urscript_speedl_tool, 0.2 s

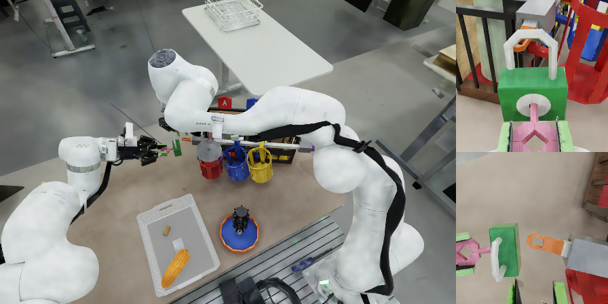R -167 694 608, -3 98 17, 98 -1 19, 22. L -252 796 600, 92 31 23, 25 -2 -97, 32. Camera 943, 0 80 60, 100 0 0

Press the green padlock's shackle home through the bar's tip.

speedl(in_tool([0.000, 0.000, 0.000, 0.00, 0.00, 0.00]), a=5) # right
rq_move(187) # right
speedl(in_tool([-0.003, 0.001, 0.002, -0.01, 0.01, 0.01]), a=5) # left
rq_move(255) # left
